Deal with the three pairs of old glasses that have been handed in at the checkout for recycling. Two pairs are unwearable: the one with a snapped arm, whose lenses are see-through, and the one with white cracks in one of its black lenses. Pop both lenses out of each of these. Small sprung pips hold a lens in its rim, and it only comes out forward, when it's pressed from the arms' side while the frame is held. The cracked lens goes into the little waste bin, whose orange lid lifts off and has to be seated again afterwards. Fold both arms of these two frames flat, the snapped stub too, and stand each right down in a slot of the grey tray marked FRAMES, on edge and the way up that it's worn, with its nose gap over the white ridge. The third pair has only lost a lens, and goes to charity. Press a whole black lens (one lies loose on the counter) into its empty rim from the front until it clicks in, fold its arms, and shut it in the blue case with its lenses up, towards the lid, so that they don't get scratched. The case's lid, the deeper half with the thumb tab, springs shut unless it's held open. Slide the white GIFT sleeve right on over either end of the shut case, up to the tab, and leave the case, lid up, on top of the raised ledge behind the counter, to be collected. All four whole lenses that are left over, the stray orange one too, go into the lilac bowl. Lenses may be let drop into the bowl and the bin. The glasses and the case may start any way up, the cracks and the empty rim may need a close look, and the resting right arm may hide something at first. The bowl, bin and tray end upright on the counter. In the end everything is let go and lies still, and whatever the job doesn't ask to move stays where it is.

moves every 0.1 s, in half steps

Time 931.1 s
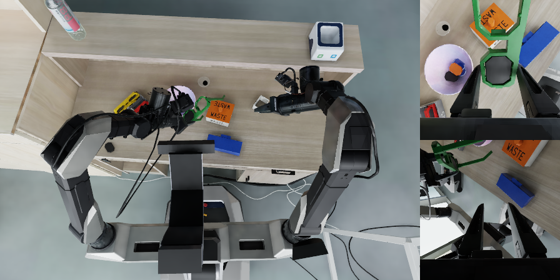C573 R534687332425564514566573518032 L476700333555574537553503416045

R364494506514498522500 L432472520468454499490
R366498505514498522500 L433472521469456500490
R366500505515498519500 L434474519471458502490
R367502507513500520500 L450478518479468501490
R366506505511498521500 L464482514487478499490
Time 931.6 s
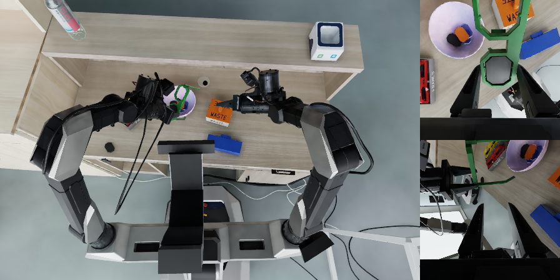C573 R502684336414545524551582527032 L462696336543584534578484440045

R370512505510498520500 L481492507494488499490
R371514506509500518500 L492496505
R401516501506500513500 L497496502
R431514499503498508500 L497498502
R467510500 L497498502
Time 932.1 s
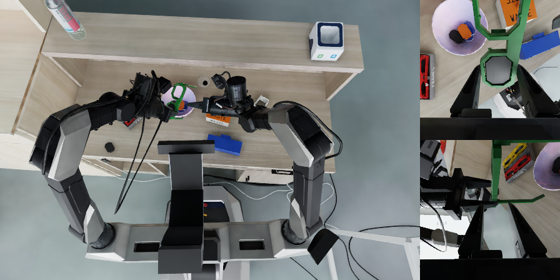C573 R479686338409533526541585532032 L461695337542584534580483443045

R487504501 L497498502
R496502500 L497498502
L497498502
hold
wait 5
R486506504
